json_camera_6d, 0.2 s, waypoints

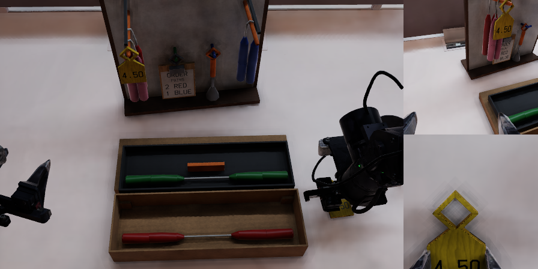R 258 127 774, -2 43 90, 99 -11 7, 43. L -255 39 593, 26 -61 75, 96 21 -17, 64. Camera 721, -1 -58 -82
{"right": {"position": [0.258, 0.127, 0.774], "rotation": [-0.130, -0.895, 0.427, 0.991, -0.109, 0.073], "gripper": 0.043}, "left": {"position": [-0.255, 0.039, 0.593], "rotation": [0.056, -0.762, -0.645, 0.963, 0.211, -0.166], "gripper": 0.064}}

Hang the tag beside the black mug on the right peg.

{"right": {"position": [0.258, 0.121, 0.766], "rotation": [-0.131, -0.894, 0.428, 0.991, -0.110, 0.073], "gripper": 0.000}, "left": {"position": [-0.255, 0.040, 0.593], "rotation": [0.056, -0.763, -0.644, 0.964, 0.210, -0.166], "gripper": 0.064}}
